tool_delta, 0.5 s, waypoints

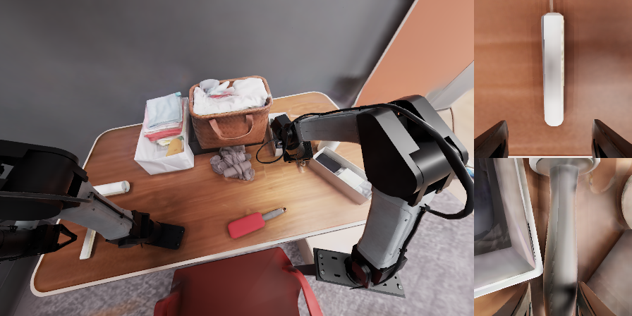R 220 549 383, 42 86 28, 91 -40 -14, 32. L -557 469 72, -5 98 19, 98 2 18, 59. Camera 579, -7 81 58, 100 8 0

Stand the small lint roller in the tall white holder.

R497502509502499500499 L500500500499500500500
